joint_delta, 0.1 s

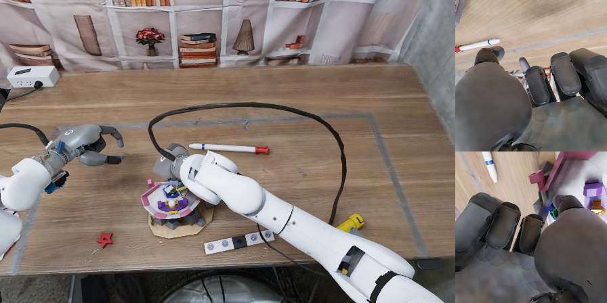R joints -28 -21 -55 -110 -75 -1 59, 485 90 82, 17 -22 -96, -84 -54 -2, 13, tips -44 -153 230, -44 -174 230, -14 -138 140, 5 -143 133, 21 -150 124. L joints 58 48 4 -102 21 -4 -21, 565 234 135, 10 -49 -87, 98 18 1, 29, tips -66 149 220, -65 186 220, -32 150 130, -10 154 129, 2 168 110. Camera 34 -9 875, 57 -4 -82, -7 -100 0

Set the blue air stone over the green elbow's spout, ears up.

R470538487494425408555487i500500500r500500500 L500500500500500500500502t500500500i500500500m500500500
